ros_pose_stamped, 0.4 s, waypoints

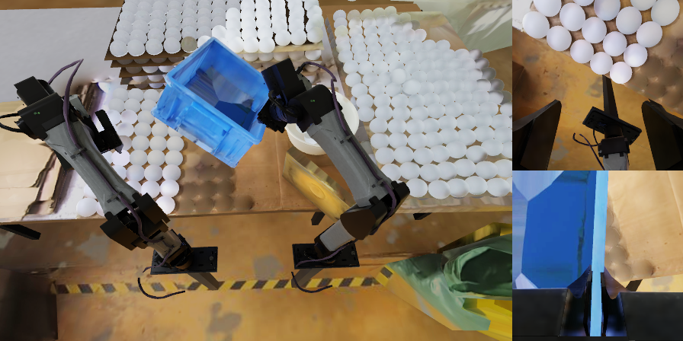R 311 -31 329, 66 18 -73, -34 -79 -51, 7. L 215 405 312, 40 22 -89, 49 -87 0, 87. Camera -180 11 911, 49 -2 -87, -4 -100 1
right_pose: {position: {x: 0.3111, y: -0.0315, z: 0.3292}, orientation: {x: -0.892, y: 0.260, z: -0.315, w: 0.195}}
right_gripper: {position: 0.0073}
left_pose: {position: {x: 0.2152, y: 0.4048, z: 0.3124}, orientation: {x: -0.941, y: -0.245, z: -0.227, w: 0.058}}
left_gripper: {position: 0.0870}

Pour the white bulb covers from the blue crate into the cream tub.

right_pose: {position: {x: 0.3321, y: -0.0296, z: 0.2945}, orientation: {x: -0.871, y: 0.205, z: -0.430, w: 0.121}}
right_gripper: {position: 0.0000}
left_pose: {position: {x: 0.2151, y: 0.4044, z: 0.3124}, orientation: {x: -0.942, y: -0.242, z: -0.227, w: 0.058}}
